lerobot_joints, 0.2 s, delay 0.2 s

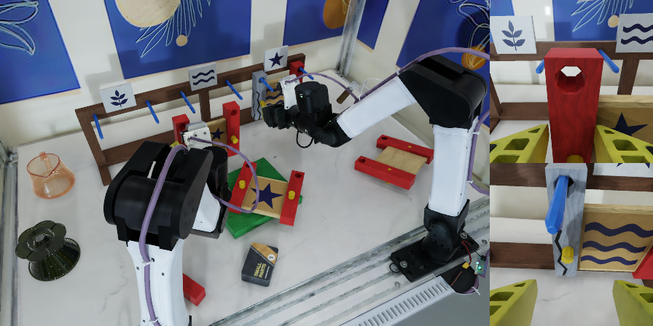R joints 24 108 53 38 20 4, 495 -154 123, 95 5 -30, 6 -100 4, 56. L joints -37 105 34 70 -39 1, 411 132 155, 100 4 -2, 4 -100 -3, 33. Camera -200 257 693, 65 -29 -70, -41 -91 0
{"right_j1.pos": 23.8, "right_j2.pos": 108.3, "right_j3.pos": 52.6, "right_j4.pos": 37.7, "right_j5.pos": 20.0, "right_j6.pos": 4.2, "right_grip.pos": 61, "left_j1.pos": -36.7, "left_j2.pos": 104.5, "left_j3.pos": 34.0, "left_j4.pos": 69.8, "left_j5.pos": -39.4, "left_j6.pos": 1.4, "left_grip.pos": 35}

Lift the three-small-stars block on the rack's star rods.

{"right_j1.pos": 25.3, "right_j2.pos": 109.6, "right_j3.pos": 54.5, "right_j4.pos": 39.4, "right_j5.pos": 22.1, "right_j6.pos": 6.0, "right_grip.pos": 61, "left_j1.pos": -36.6, "left_j2.pos": 104.0, "left_j3.pos": 33.6, "left_j4.pos": 70.5, "left_j5.pos": -38.9, "left_j6.pos": 1.0, "left_grip.pos": 0}
